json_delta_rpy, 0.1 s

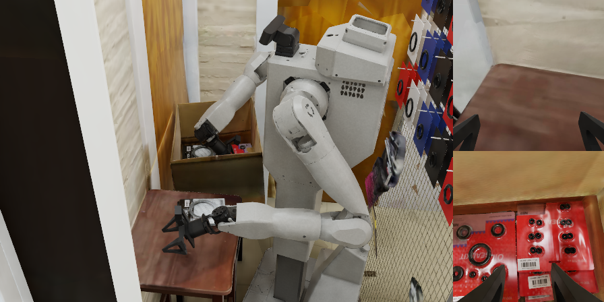R 339 -140 -12, -59 -26 -76, -35 94 -5, 42. L 339 494 89, 82 44 -36, 48 -88 0, 89. Camera -284 1474 1233, 31 -76 -56, -93 -38 0

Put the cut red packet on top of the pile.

{"right": {"position": {"x": -4.9, "y": -1.5, "z": -17.9}, "rotation": {"roll": -0.3, "pitch": 0.5, "yaw": -0.2}, "grip": 0.48}}
